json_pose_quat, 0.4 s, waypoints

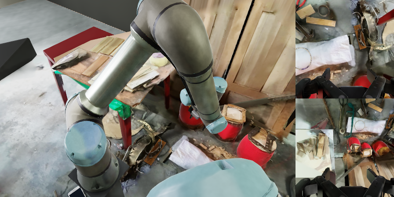R 376 -378 963, 49 1 -87, 0 100 1, 88. L 529 147 393, -1 11 -99, 24 96 10, 88. Camera -123 2 1243, 55 41 -73, 59 -81 0
{"right": {"position": [0.376, -0.378, 0.963], "rotation": [0.252, 0.000, 0.968, 0.004], "gripper": 0.088}, "left": {"position": [0.529, 0.147, 0.393], "rotation": [0.011, -0.122, -0.991, -0.054], "gripper": 0.088}}

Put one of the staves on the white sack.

{"left": {"position": [0.536, 0.245, 0.516], "rotation": [0.006, -0.069, -0.997, -0.036], "gripper": 0.087}}
